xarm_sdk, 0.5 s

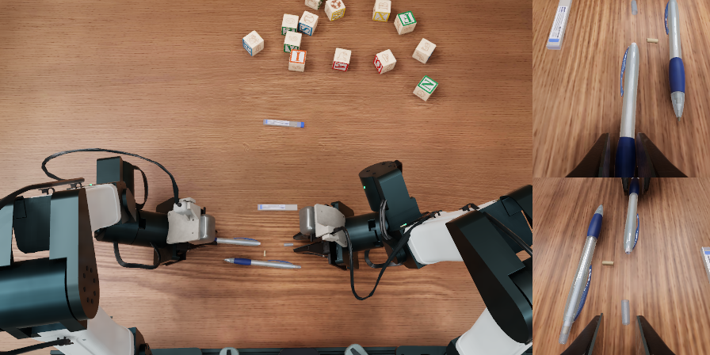R 202 -12 21, -5 85 -53, 100 1 -7, 22. L 216 145 15, 0 -79 -61, -100 -1 3, 19. Camera 30 54 898, 32 -1 -95, -1 -100 0
right.set_servo_cartesian([202.4, -11.5, 21.4, -172.0, -57.6, 84.0])
right.set_gripper_position(196)
left.set_servo_cartesian([215.6, 144.7, 14.8, 177.6, -52.3, -87.2])
left.set_gripper_position(172)

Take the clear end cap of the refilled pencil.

right.set_servo_cartesian([211.7, -17.2, 24.4, -177.0, -56.4, 86.7])
right.set_gripper_position(203)
left.set_servo_cartesian([213.8, 144.2, 14.5, 177.3, -52.3, -87.1])
left.set_gripper_position(169)
